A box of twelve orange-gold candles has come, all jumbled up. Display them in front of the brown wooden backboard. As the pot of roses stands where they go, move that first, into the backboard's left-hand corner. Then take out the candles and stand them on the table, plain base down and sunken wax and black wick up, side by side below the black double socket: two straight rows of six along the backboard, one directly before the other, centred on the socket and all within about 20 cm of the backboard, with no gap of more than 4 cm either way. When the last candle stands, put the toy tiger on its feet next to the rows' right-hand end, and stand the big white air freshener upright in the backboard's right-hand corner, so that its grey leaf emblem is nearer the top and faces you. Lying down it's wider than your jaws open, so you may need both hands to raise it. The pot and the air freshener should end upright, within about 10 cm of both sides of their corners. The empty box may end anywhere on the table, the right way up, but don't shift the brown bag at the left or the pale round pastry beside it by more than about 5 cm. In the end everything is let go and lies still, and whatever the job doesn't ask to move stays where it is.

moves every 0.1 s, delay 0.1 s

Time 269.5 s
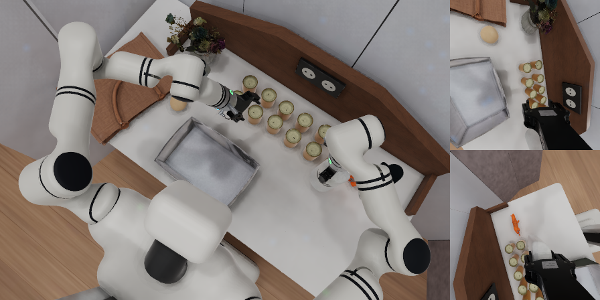C574 R574722294514599502420513441053e576654244 L522732344545588515569455556061e434652343

R540489503504501496490
R529492502503501497490
R528493501503500497490
R533494502503499497490
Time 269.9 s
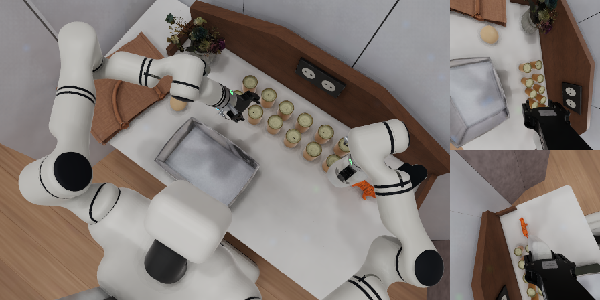C574 R586720295518598506421518441053e579651240 L522732344545588515569455556061e434652343

R541493500503501496490
R530494500502501497490
R529496499502500498490
R533498499
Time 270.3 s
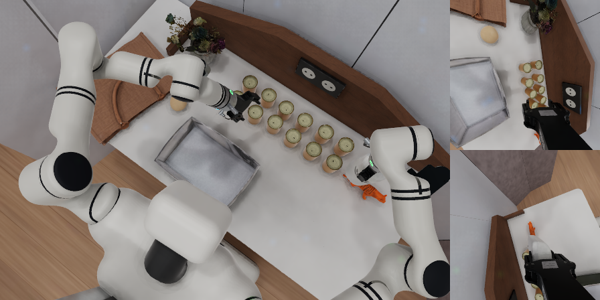C574 R600718295522597509424523439053e581650236 L522732344545588515569455556061e434652343

R540498497502501498490
R529497498502501498490
R528500498
R533503497501500498490
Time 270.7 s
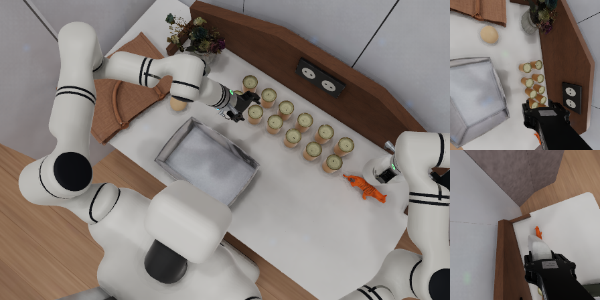C574 R612719293523597510424525439053e582649234 L522732344545588515569455556061e434652343

R539504495
R528503496
R523509496500500499490
R524517497
